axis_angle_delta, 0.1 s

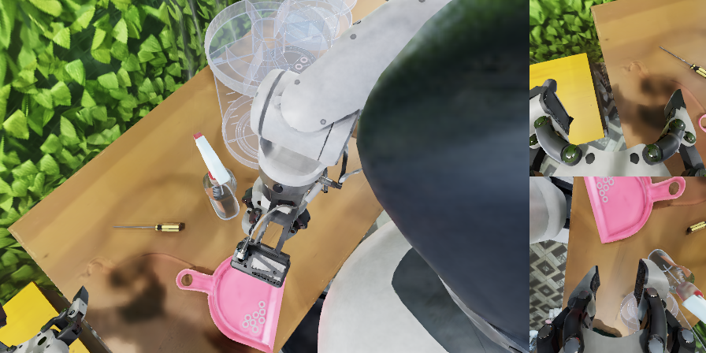R 256 20 203, -4 27 -96, 95 30 4, 46. L 456 352 143, 77 -21 -60, -25 -97 1, 121. Camera 163 141 719, 28 -33 -90, -76 -65 0

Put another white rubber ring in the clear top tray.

right position: -2.9 4.3 -5.4; rotation: -0.25 0.07 0.97 11.4; gripper: 4.6
